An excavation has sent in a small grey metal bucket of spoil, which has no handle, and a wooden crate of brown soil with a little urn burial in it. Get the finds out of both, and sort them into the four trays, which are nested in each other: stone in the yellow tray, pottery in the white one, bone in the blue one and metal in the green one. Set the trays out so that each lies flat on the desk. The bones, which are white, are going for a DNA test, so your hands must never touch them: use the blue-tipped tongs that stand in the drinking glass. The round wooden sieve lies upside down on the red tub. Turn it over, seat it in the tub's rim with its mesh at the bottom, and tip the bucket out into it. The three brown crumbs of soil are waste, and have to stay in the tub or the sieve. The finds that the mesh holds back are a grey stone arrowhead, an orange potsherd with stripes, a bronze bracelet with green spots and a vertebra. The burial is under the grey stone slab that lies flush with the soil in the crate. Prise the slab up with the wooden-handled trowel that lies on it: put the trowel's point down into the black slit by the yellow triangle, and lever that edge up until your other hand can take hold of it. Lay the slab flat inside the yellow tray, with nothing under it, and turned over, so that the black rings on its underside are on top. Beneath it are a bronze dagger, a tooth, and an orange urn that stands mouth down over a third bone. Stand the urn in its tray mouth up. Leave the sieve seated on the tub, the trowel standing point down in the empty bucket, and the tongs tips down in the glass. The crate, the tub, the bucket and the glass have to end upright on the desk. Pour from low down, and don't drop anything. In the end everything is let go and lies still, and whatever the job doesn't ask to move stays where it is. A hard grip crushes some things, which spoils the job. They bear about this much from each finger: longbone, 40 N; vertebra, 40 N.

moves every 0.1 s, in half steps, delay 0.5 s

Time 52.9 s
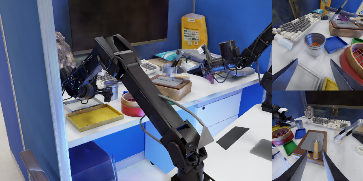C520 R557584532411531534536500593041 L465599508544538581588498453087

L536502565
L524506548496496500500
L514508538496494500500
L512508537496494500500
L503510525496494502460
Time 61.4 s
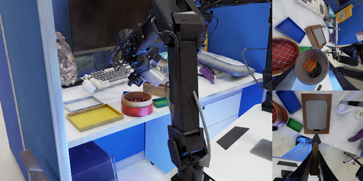C520 R560569520486598511554498584017 L513573492536554576561425525066

L495530507484476463490
L496526506484476463490
L498520505486478467490
L497516504488482470490
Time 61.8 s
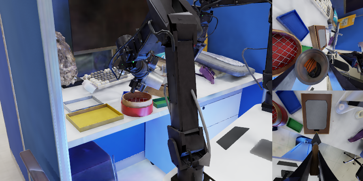C520 R560569520486598511554498584017 L512579494536554576542418539066

L498512501491486478490
L502510499491490482490
L502506499492492484490
L502508499492492484490
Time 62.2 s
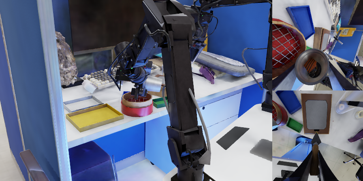C520 R560569520486598511554498584017 L511585495535555576517416552066

L502506499495492485490
L501504497495492485490
L501504497495492485490
L500508496492494484490
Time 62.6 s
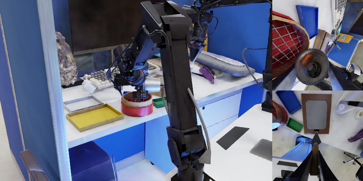C520 R560569520486598511554498584017 L509587496534555576501418558066

L502508495492494484490
L504504494494494483490
R496512504498500501490 L505502493494494483490
R490526512496498502490 L505502493494494483490
